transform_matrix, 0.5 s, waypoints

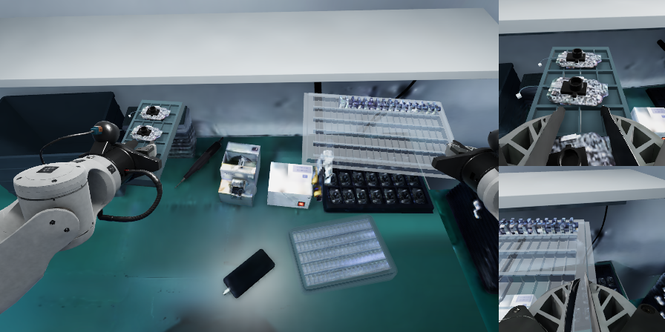R 448 -401 521, 87 -11 -48, -13 -99 0, 10. L 464 239 517, 84 -9 -54, -10 -99 1, 42. Camera 67 6 995, 58 1 -82, 0 -100 -2
right matrix: 0.473 -0.132 0.871 0.448 -0.066 -0.991 -0.115 -0.401 0.879 -0.003 -0.477 0.521; gripper: 0.010
left matrix: 0.536 -0.103 0.838 0.464 -0.049 -0.995 -0.091 0.239 0.843 0.008 -0.538 0.517; gripper: 0.042

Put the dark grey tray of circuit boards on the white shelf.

right matrix: 0.468 -0.064 0.881 0.475 -0.033 -0.998 -0.055 -0.361 0.883 -0.003 -0.469 0.567; gripper: 0.000
left matrix: 0.530 -0.009 0.848 0.486 -0.005 -1.000 -0.007 0.235 0.848 -0.001 -0.530 0.578; gripper: 0.000
